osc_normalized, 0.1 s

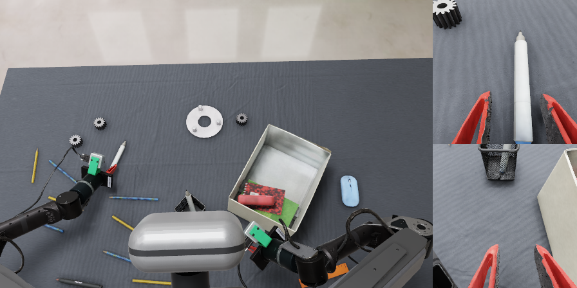R 207 -151 177, 43 48 -76, 75 -66 1, 30. L 519 311 34, 77 -29 -58, -36 -93 -1, 39. Camera 27 -46 1208, 43 -2 -90, -5 -100 0

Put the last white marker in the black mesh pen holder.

[0.000, 0.000, 0.000, 0.000, 0.000, 0.000, 0.33, 0.014, -0.002, -0.035, 0.000, 0.000, 0.000, 0.12]
